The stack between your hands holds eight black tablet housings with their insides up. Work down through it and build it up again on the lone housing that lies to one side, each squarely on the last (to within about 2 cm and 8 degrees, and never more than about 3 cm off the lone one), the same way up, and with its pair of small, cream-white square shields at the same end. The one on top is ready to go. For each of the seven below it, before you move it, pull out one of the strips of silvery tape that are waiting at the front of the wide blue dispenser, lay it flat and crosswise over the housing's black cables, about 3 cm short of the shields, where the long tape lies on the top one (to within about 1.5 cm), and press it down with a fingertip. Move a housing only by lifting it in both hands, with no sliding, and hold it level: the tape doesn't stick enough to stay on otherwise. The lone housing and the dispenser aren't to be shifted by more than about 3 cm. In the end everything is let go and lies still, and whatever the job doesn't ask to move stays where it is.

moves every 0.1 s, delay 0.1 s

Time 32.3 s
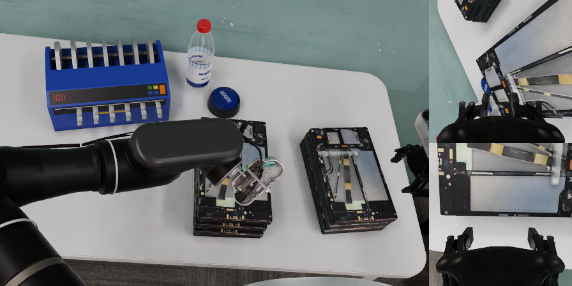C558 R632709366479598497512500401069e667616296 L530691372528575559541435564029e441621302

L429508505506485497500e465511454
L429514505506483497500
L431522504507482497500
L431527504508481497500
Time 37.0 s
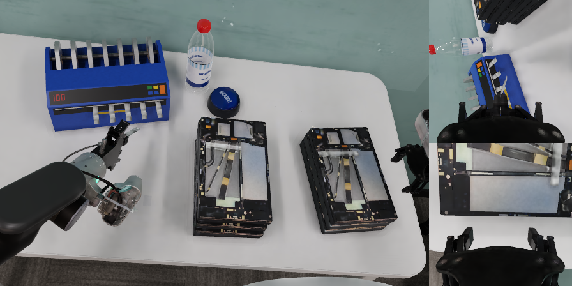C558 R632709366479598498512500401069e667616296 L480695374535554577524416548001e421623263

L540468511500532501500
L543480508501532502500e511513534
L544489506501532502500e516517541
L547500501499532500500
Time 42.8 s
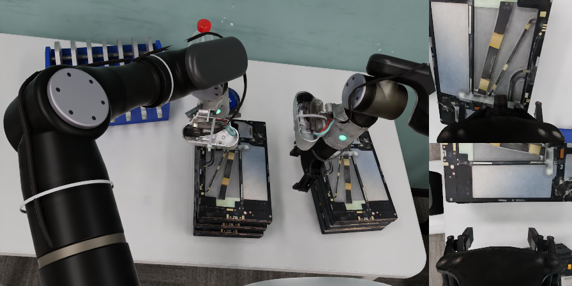C558 R564693356479598501498501400069e645610319 L526702373521598504597479513000e467601317

R490528499 L463503471500474496500
R490531498 L471507475500477496500e454509473
R493526498 L484513482500484497500e469517483
R497519498 L497517488499489496500
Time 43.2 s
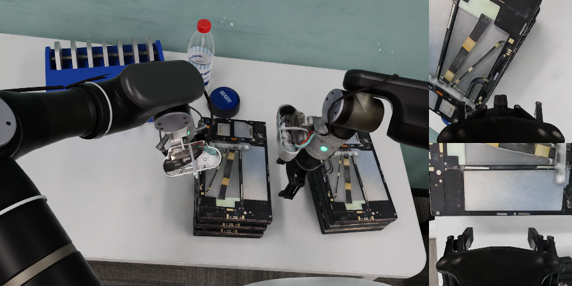C558 R560704357480598501498501400069e641614322 L512703364522596515584473547000e449599306

R499511499 L502514493499494498500
R500506499 L501511496500497499500
R500502500e498495501 L502506497
Re498494501 L501504496
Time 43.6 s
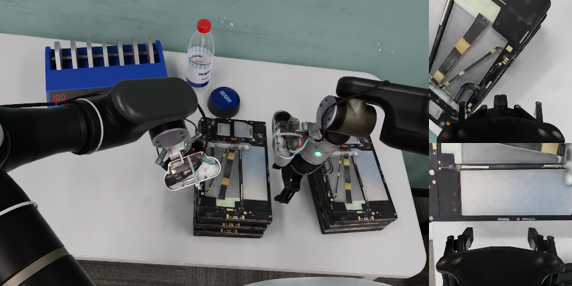C558 R559708356479598500498500400069e640616323 L512707363524596518579470554000e446603305

L500502497
L500502497
L500502498
hold
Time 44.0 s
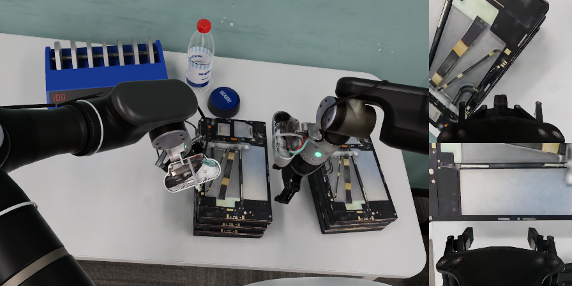C558 R559708356480598500498500400069e639615323 L512708362524596517579470554000e446603305

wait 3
R499500500 L501500500
R497500500 L503500500
R495500500 L505500500
R493500499 L507499499
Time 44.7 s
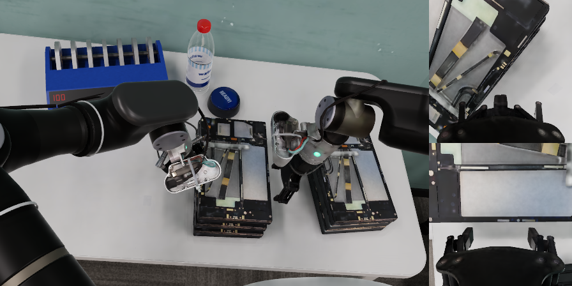C558 R559708356480598501498500400069e638615323 L513708362524596517579471554000e446603305

R492499499 L509498500
R491498500 L511497500
R492496500e492492503 L509496500
R490495500e492490503 L509494499
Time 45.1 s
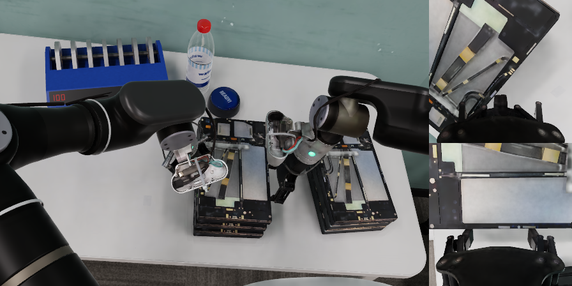C558 R557708356481598500498500400069e637615324 L515708362523596517579471554000e448603307

R492490502 L511490498
R492487502 L512486499
R498484502 L518483499
R502483501 L522483498500501497500
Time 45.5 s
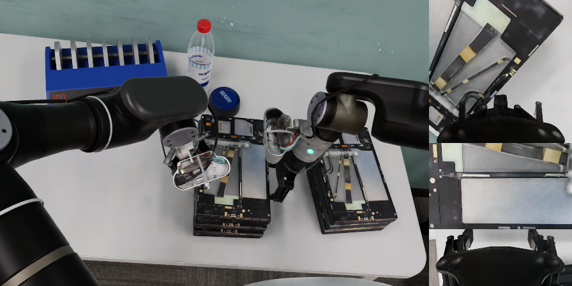C558 R556706356482598500497499400069e636611324 L514706363521596517579473555000e448602307

R514485503501498502500 L533484498501501496500e506502505
R522488503501497502500e517484487 L542486498502501495500e510505508
R533493503501497502500e523487482 L553491498503501493500
R541495504501496502500 L560495497503501493500
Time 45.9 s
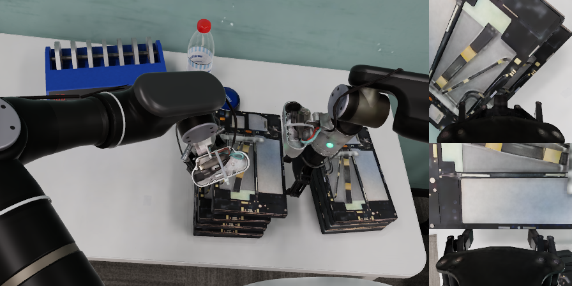C558 R566702358481598500498500400069e642607320 L524702364523595520577470556000e451603309

R545497503500497502500 L564496497503500493500
R545497503500497502500 L565496499503500493500
R545497504501497502500 L565496499504500493500
R545498504501497502500 L565495499504500492500e531518514
